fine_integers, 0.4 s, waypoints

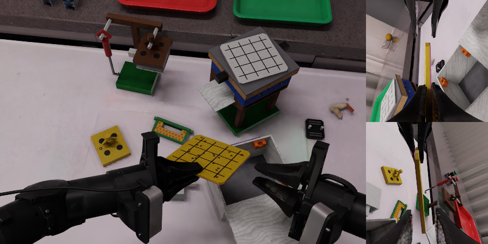R 230 -82 229, 38 89 -23, 57 -4 82, 22. L 227 24 226, 45 -86 -26, -53 -2 -85, 5. Camera 2 15 752, 51 6 -86, 11 -99 0
22966,-8193,22933,-11208,-21024,-18836,2200,22662,2434,22613,11650,-21974,19037,476

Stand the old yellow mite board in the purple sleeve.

25048,-12843,20366,-16897,-15872,-17348,2296,25811,-2857,25177,17347,-20684,16356,0
